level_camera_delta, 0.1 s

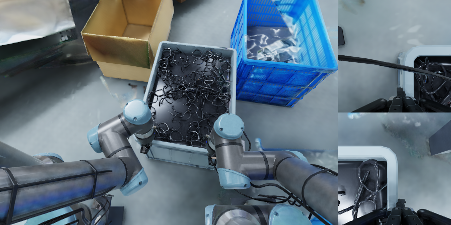R 150 773 194, 0 100 -1, -18 -1 -98, 0. L -110 774 241, 0 100 -1, 18 1 98, 0. Camera 1126, -3 89 45, 100 3 0

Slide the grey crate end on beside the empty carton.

R502499511501500500500 L503499510501500500500
